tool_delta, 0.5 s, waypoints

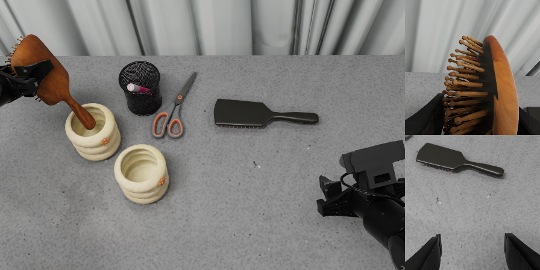R 229 656 273, -18 70 69, 97 0 25, 54. L -312 613 475, 42 40 81, 89 -36 -29, 44. Camera 861, -1 88 48, 100 1 0

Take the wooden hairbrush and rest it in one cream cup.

R500500500500500500501 L448492522496500500456
